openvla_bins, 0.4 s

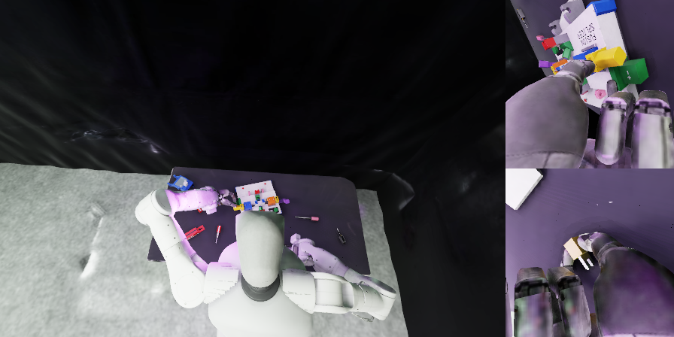R 126 423 1288, -26 -19 95, 94 -28 20, 13, tips -36 -84 195, -33 -103 194, -18 -75 99, 1 -78 91, 19 -87 80. L -100 197 1317, 58 65 50, -24 -44 86, 29, tips -44 77 197, -42 114 197, -17 75 101, 3 76 93, 21 82 84. Camera 1324, 2 -53 -85

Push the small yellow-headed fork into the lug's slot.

128 118 112 128 128 128 25 128 128 128 128 128 128 128 128 128 128 128 128 128 128 128 128 128 128 128 128 128 83 128 128 128 128 128 128 128 128 128 128 128 128 128 128 128
